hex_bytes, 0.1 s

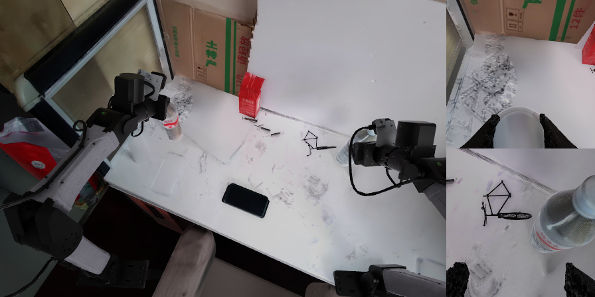R 440 646 356, -4 76 65, 100 -2 9, 72. L -188 595 503, 25 58 77, 95 1 -31, 31. Camera 871, 1 88 48, 100 -1 0

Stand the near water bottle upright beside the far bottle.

81885D80F7CA83C82C3EA800800800800800800FFF
